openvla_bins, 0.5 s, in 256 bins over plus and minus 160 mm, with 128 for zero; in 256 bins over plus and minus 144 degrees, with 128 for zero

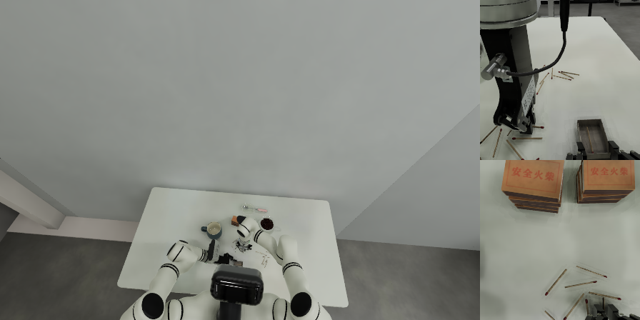R 22 509 1264, -2 61 79, 98 18 -12, 10. L -35 571 1207, 77 44 47, -7 78 -62, 31. Camera 1319, 3 -62 -79

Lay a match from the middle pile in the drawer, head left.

128 130 130 128 128 128 1 128 128 128 128 128 128 123
